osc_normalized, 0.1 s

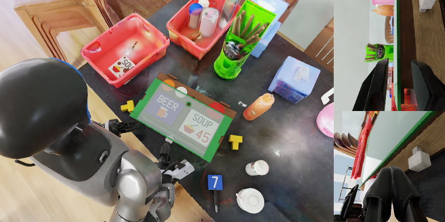R 120 -134 93, 90 38 -19, -1 -44 -90, 0. L 140 -13 92, 58 -82 -2, 0 2 -100, 24. Camera -4 -202 809, 31 15 -94, 43 -90 -1

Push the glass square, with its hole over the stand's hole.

[0.000, 0.000, 0.000, 0.000, 0.000, 0.000, 0.99, 0.002, 0.003, -0.002, 0.000, 0.000, 0.000, 0.41]
